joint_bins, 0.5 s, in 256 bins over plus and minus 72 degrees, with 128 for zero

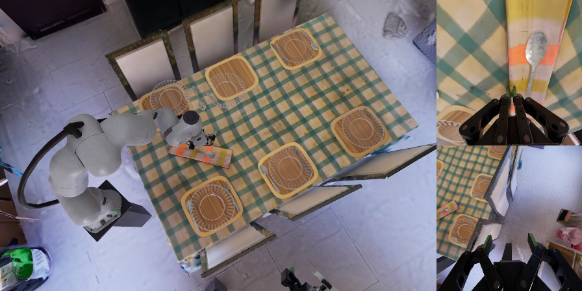R joints -2 -62 -8 -159 -3 125 -7, 354 -440 401, 48 1 -88, 2 -100 -1, 88. L joints -9 25 -3 -127 5 150 45, 534 276 19, -2 2 -100, -87 -49 1, 9. Camera 282 -116 1412, 22 19 -96, 67 -75 0

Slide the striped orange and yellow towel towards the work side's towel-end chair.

128 128 128 128 128 128 128 255 128 128 128 128 128 128 128 0
